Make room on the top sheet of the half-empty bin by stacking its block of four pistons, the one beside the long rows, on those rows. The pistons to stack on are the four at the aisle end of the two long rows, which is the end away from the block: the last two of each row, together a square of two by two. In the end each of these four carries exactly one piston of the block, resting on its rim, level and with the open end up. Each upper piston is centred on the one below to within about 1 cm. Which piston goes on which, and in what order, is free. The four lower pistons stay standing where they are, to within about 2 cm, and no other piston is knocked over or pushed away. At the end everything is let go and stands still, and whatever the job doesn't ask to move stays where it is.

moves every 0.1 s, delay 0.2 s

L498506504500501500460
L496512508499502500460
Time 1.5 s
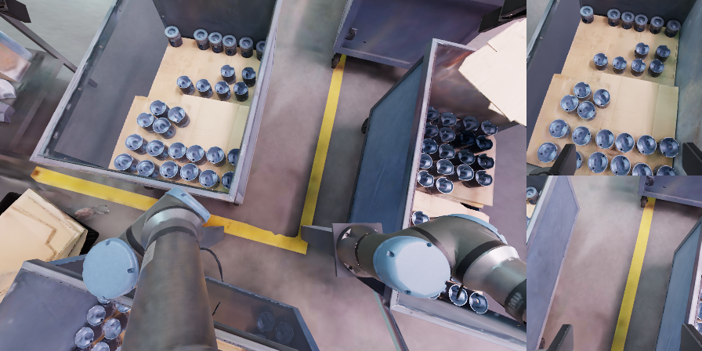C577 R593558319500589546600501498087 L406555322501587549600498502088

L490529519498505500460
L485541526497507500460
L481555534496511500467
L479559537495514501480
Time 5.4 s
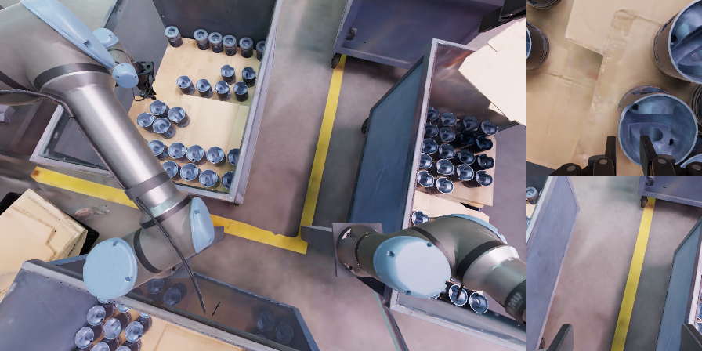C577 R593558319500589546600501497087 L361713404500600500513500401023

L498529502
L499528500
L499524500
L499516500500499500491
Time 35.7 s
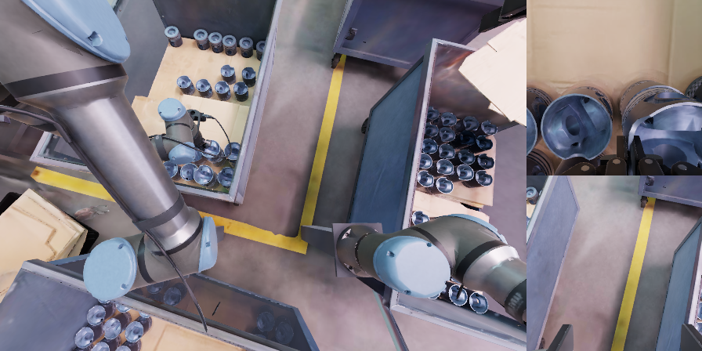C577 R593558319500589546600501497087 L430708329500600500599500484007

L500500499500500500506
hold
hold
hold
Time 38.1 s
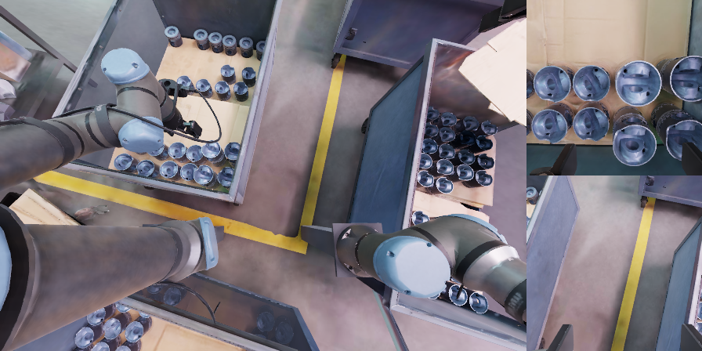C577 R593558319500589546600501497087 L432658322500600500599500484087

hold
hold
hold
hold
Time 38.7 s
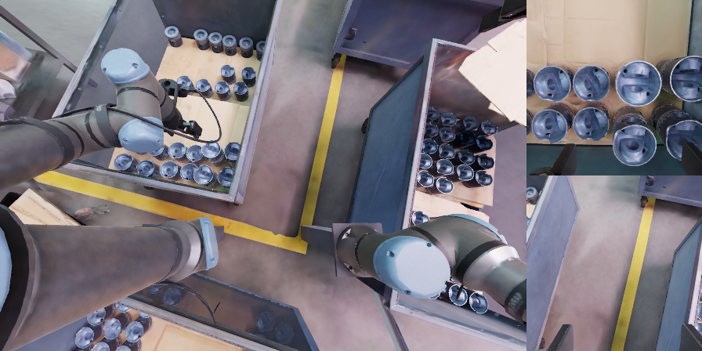C577 R593558319500589546600501497087 L432658322500600500599500484087

done
